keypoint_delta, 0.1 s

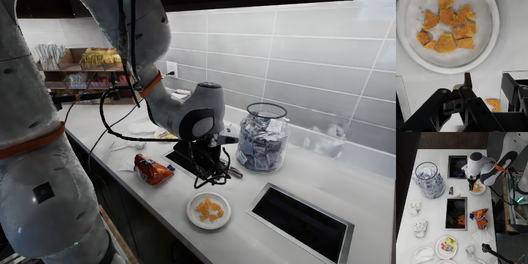R 35 492 521, 2 100 3, -70 -1 72, 43. Camera 574, -1 50 87, 100 1 0

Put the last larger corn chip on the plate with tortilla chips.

R523507551509501503482501484
